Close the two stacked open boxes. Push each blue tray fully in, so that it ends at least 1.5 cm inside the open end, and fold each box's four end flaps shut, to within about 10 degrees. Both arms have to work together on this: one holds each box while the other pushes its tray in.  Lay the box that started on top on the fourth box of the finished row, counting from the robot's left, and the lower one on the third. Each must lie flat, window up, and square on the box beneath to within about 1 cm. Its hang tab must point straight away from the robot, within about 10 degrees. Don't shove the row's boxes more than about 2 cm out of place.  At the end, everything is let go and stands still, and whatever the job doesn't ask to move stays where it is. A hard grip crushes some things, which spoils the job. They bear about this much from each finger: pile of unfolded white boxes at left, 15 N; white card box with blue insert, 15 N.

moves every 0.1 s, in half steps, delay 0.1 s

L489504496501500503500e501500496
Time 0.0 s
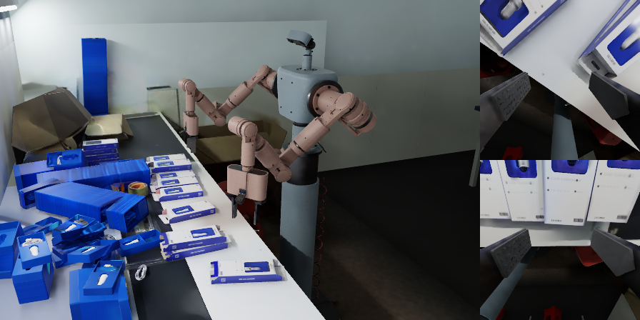C520 R439687797497600499467500594081e476654832 L508688602497600498413498550082e543655639

L457514484502502511500e500498487
L419524471505502521500e503498474
L389532466513500530500e505496462
L369530467519496537500e506496455
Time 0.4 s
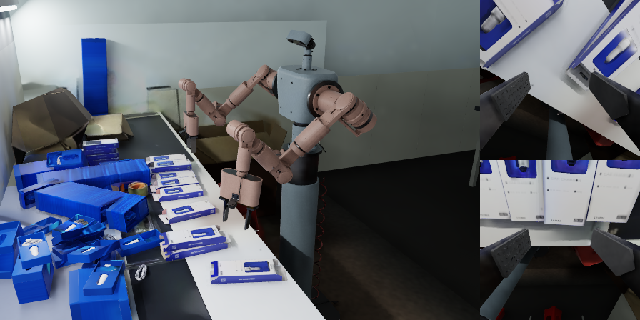C520 R439687798497600499467500594081e476654832 L496692599486599501414487550082e544656636

L363520472524490540500e506494453
L370508476527486542500e508494454
L386496480528484540500e508496460
L411488481524486532500e507496469
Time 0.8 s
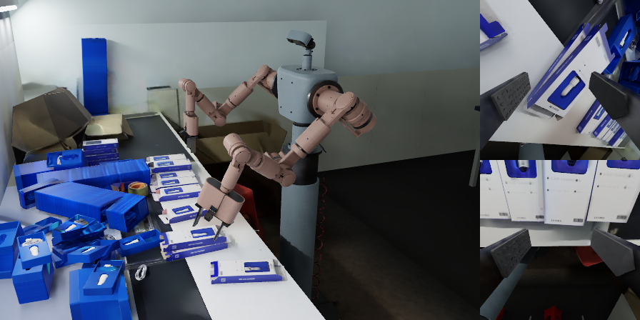C520 R439687798497600499467500594081e476654832 L469696594458590515419456538082e546655627

L447488487514490520500e503496480
L479492494505496508500e501498492
L494496500
L497498501
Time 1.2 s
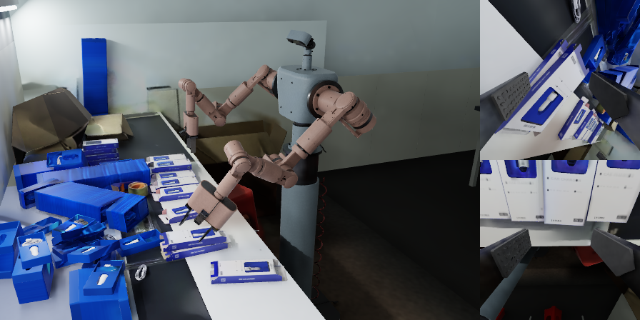C520 R439687798497600499467500594081e476654832 L460694591446582519423443529082e547655623

hold
L496496501
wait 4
L500512500
L500524500
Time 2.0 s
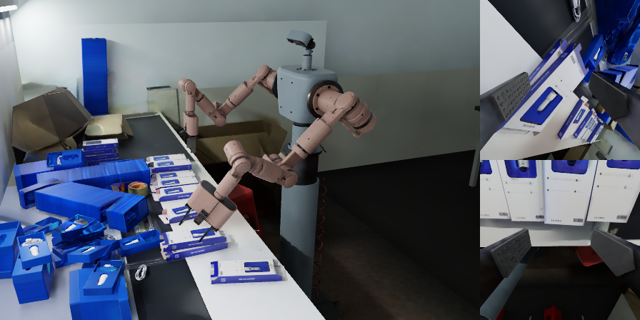C520 R439687798497600499467500594081e476654832 L459694591446582519423443528082e547655623

L500530500
L502532501
L502524501
L500522500
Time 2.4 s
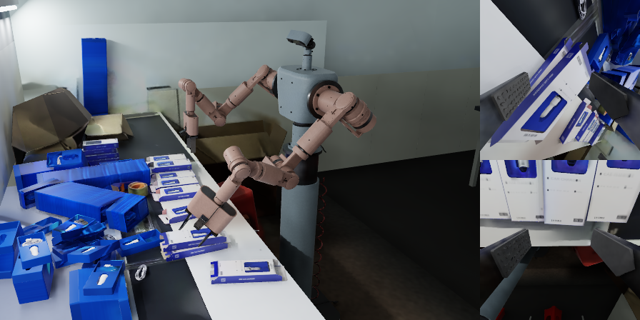C520 R439687798497600499467500594081e476654832 L459699591446582520423443528082e548656623

L500526500e517514489
L502530501e519516488
L503534499
L501524498
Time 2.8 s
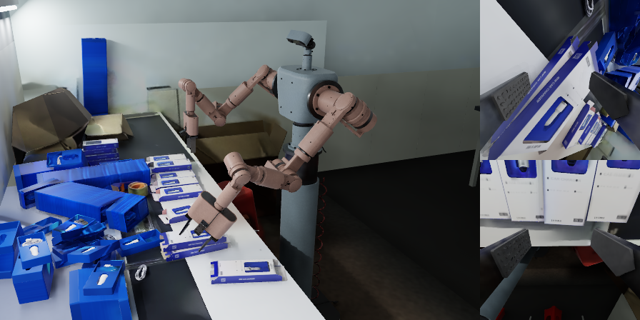C520 R439687798497600499467500594081e476654832 L459704591446582520423442528082e551659622

L496510511
L492502523
L490500528
L490500528
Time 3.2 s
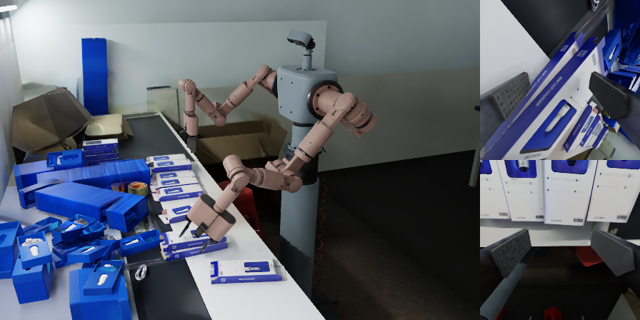C520 R439687798497600499467500594081e476654832 L458707593446582520423443528082e551660624

L488500528e504508506
L489502526e506508500
L496476511
L503450499
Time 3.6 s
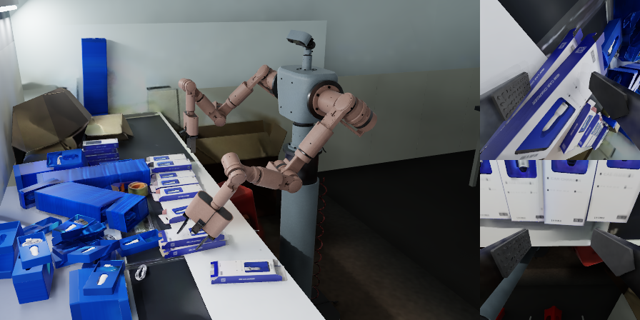C520 R439687798497600499467500594081e476654832 L456706599446582520423443528082e551660625

L500436494
L499434496
L495460507
L491486520e501502496
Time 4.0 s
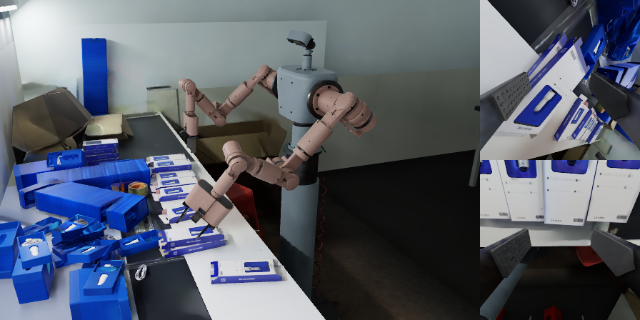C520 R439687798497600499467500594081e476654832 L456694598446582519423442528082e549657624

L489500526e507508498
L490504528
L490502526
L490500528
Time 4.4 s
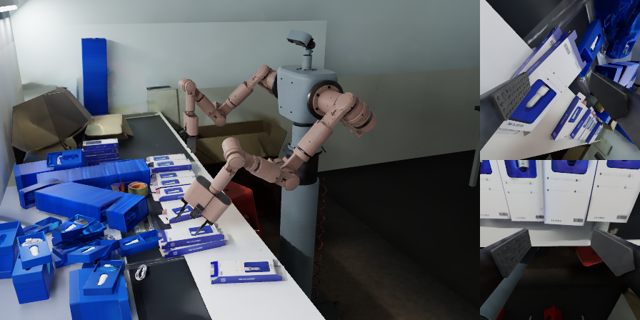C520 R439687798497600499467500594081e476654832 L454694603446582519423443528082e549658625

L490500528
L490500528e505506498
L493500519e509506486
L494502517
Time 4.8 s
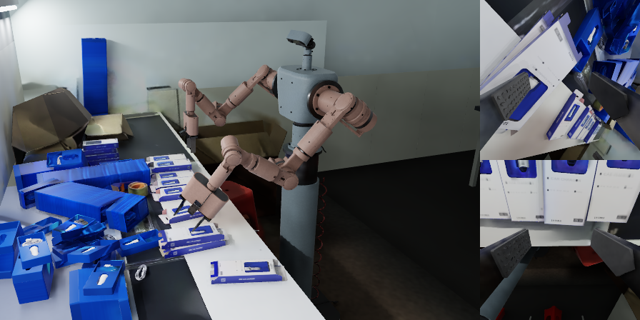C520 R439687798497600499467500594081e476654832 L452694610446582520423443528082e548658627

L493502521
L489502526
L489502530e503504497
L490500528e505504491
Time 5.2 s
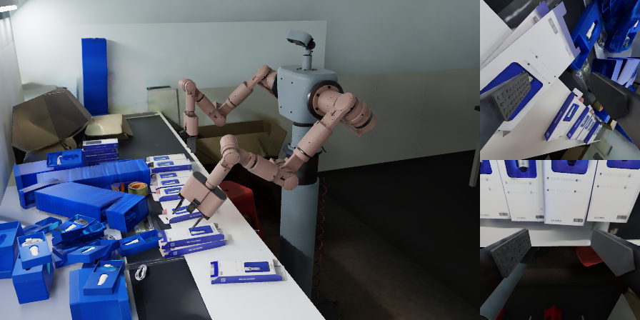C520 R439687798497600499467500594081e476654832 L450694614446582520423443528082e549659628

L491502524
L490502526
L490500526
L493500519e505502487
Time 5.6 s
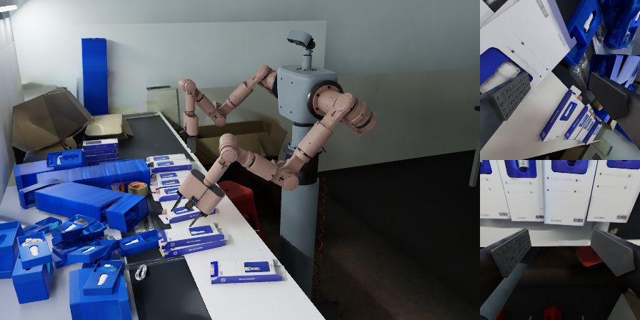C520 R439687798497600499467500594081e476654832 L448694619446582519423443528082e549659628

L493500519e507502481
L493504519
L491502524
L490500528
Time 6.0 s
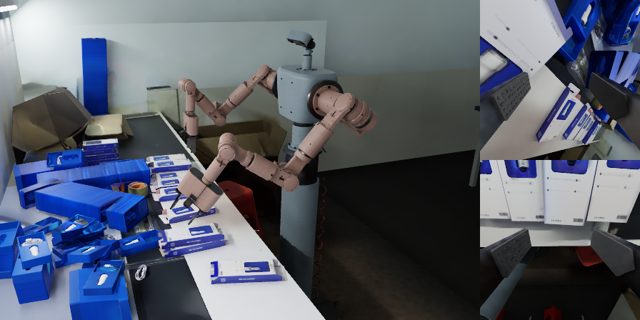C520 R439687798497600499467500594081e476654832 L446694623446582519423443528082e549660627

L490502528e501498492
L490502528e501498485
L491502524
L489500526
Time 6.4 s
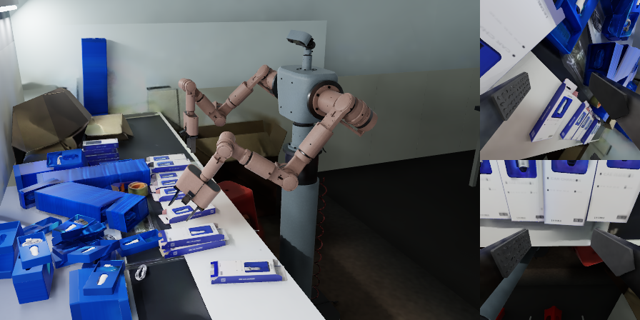C520 R439687798497600499467500594081e476654832 L444694629446582520423442528082e549660627

L492502516
L497512508e507502481
L500524500e514506473
L504532495
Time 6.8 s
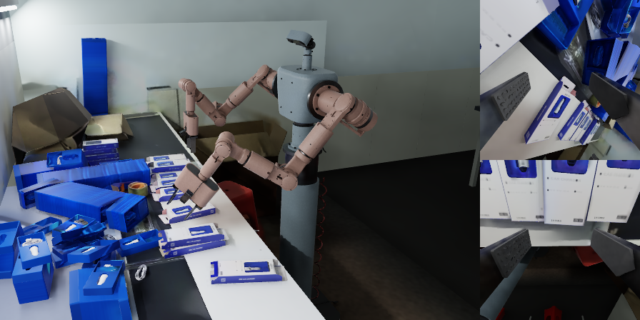C520 R439687798497600499467500594081e476654832 L442695633445581520424442528082e549660627

L503532497
L503530499
L503526492
L505522487e513504475
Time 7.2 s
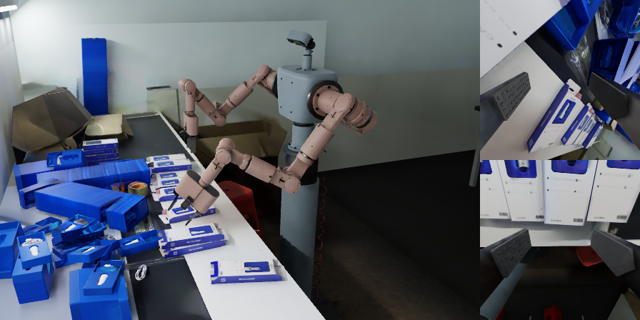C520 R439687798497600499467500594081e476654832 L443701632446582520423442528082e551661625

L507512479e513502469
L513506471
L511502470
L511500470
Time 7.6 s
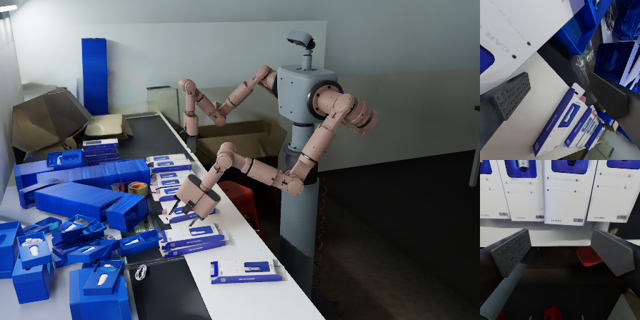C520 R439687798497600499467500594081e476654832 L444703628446582520423443528082e553662621

L510500472
L510500472
L509502476
L511502474
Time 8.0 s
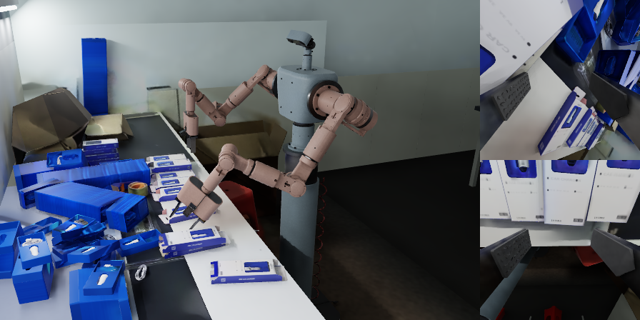C520 R439687798497600499467500594081e476654832 L446703623446582520423442528082e555662618

L512502472
L511500470
L510500472
L510500472
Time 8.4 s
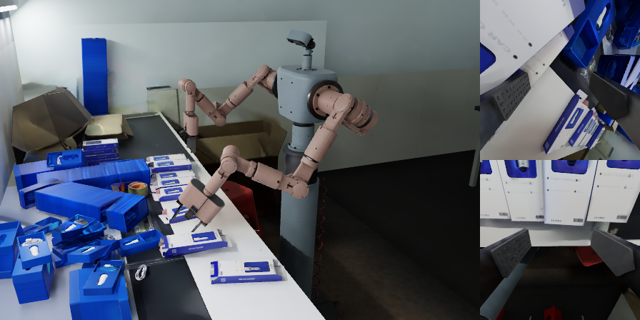C520 R439687798497600499467500594081e476654832 L448703617446582520423442528082e557662615

L510500472
L511500476
L511502476
L510502474
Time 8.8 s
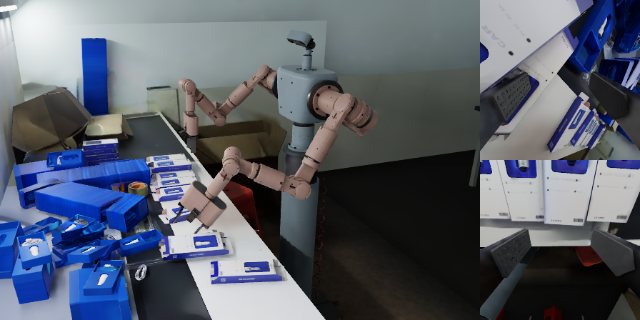C520 R439687798497600499467500594081e476654832 L450703612446582520423442528082e558662612

L511500470
L511498470
L511500470
L510500472
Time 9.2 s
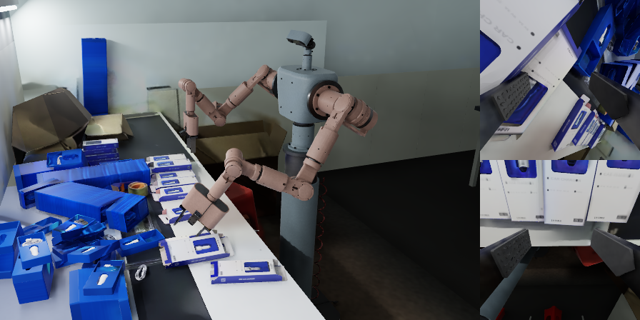C520 R439687798497600499467500594081e476654832 L452703607446582520424442528082e560661609

L509500476
L509500476
L510500474
L510500472
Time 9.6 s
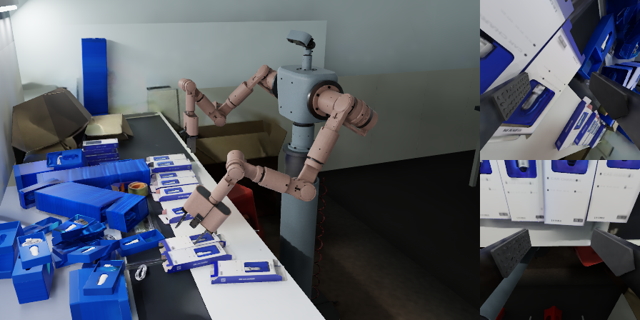C520 R439687798497600499467500594081e476654832 L454703602446582520423442528082e562661606

L510500472
L513500471
L512500472
L509500476
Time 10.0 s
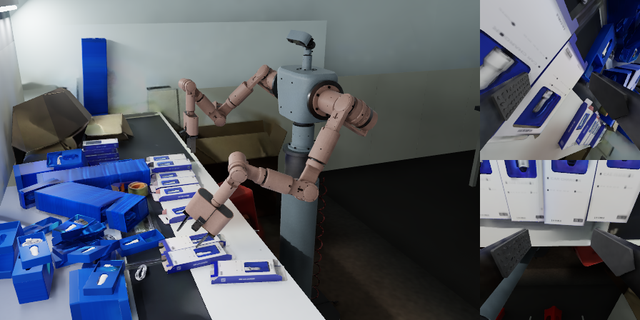C520 R439687798497600499467500594081e476654832 L457703596446582520423442528082e563660603

L505458487
L501416496
L495436496
L495478496e488494504
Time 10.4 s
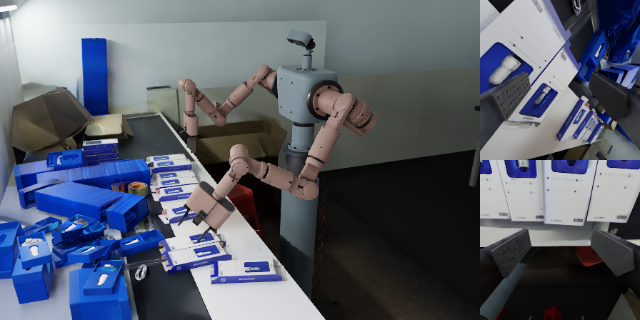C520 R439687798497600499467500594081e476654832 L457694594446582520423442528082e562657600

Le495502509
hold
hold
hold
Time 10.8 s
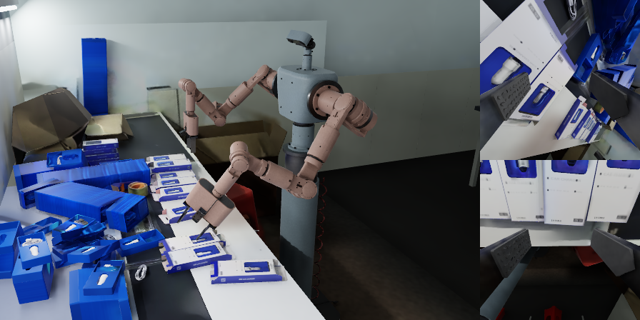C520 R439687798497600499467500594081e476654832 L457693593446582519423442528082e561656601

hold
L499502502502500501500e499502502
L492504504506504506500e502504505
L484510503510508514500e506510506
L477512500516508521500e509514510
L474516497518506526500e513516511
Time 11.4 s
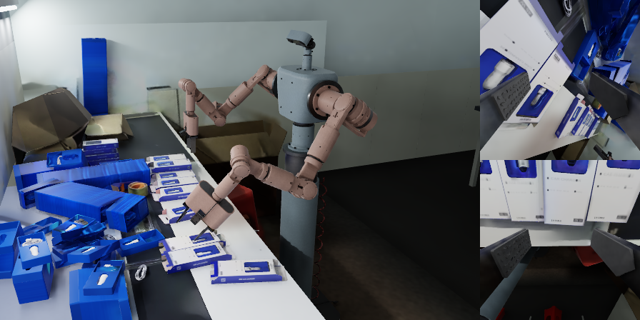C520 R439687798497600499467500594081e476654832 L455694593442577526429436529082e562657601

L472512490517502530500e514518514
L473512480516498531500e514520516
L475512470516494533500e514518516
L481512463513490530500e514516516
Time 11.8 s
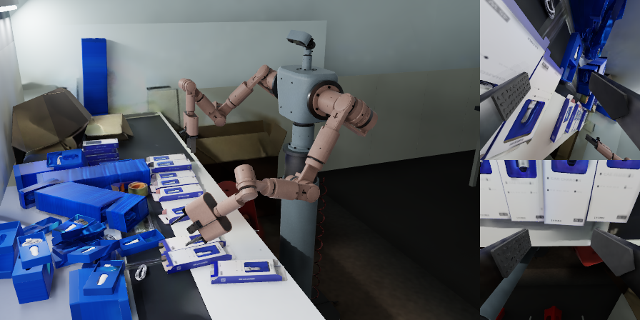C520 R439687798497600499467500594081e476654832 L449696590427559534446419523082e564661604

L488510462510488525500e512514515
L493508468506488519500e509512512
L495506479504492512500e506508506
L498504493e501502503
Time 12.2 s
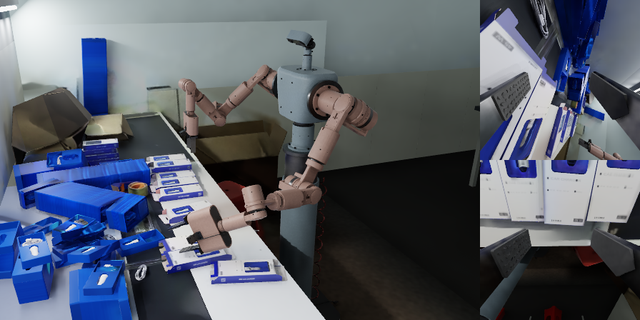C520 R439687798497600499467500594081e476654832 L447697583416544532459410516082e566663607

hold
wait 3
L500502500
L500504500
L498506499
